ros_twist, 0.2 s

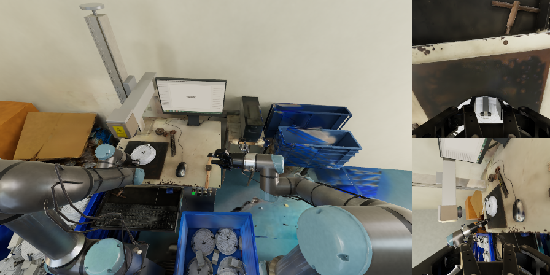R 421 27 276, 24 91 -33, -9 -32 -94, 46. L 496 514 53, 40 -3 -92, 9 100 0, 40. Camera -64 26 952, 68 4 -73, 8 -100 1

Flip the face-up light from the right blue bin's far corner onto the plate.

right_twist: {linear: {x: 0.000, y: 0.000, z: 0.000}, angular: {x: 0.00, y: 0.00, z: 0.00}}
right_gripper: {position: 0.045}
left_twist: {linear: {x: -0.158, y: 0.007, z: 0.127}, angular: {x: 0.03, y: -0.25, z: 0.02}}
left_gripper: {position: 0.040}
